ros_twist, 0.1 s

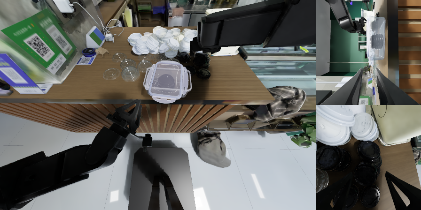R 689 -210 67, 45 -33 -83, -18 -94 28, 80. L 374 98 71, 89 -45 0, -1 0 -100, 31. Base. Camera 219 27 338, 50 1 -87, 0 -100 -1

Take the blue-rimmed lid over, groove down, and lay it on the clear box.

right_twist: {linear: {x: -0.017, y: -0.005, z: 0.026}, angular: {x: 0.06, y: 0.08, z: 0.24}}
right_gripper: {position: 0.075}
left_twist: {linear: {x: 0.000, y: 0.000, z: 0.000}, angular: {x: 0.00, y: 0.00, z: 0.00}}
left_gripper: {position: 0.032}
cmd_vel: {linear: {x: 0.000, y: 0.000}, angular: {z: 0.00}}
